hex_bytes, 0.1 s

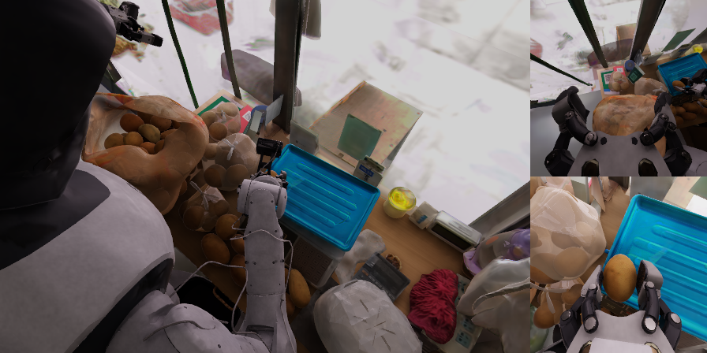R 17 795 495, 10 71 70, 98 5 -18, 58. L -287 469 731, 66 57 49, 61 -1 -80, 120. Camera 958, 0 85 53, 100 0 0

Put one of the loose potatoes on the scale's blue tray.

7F87F8821800800800DA7800800800800800800000
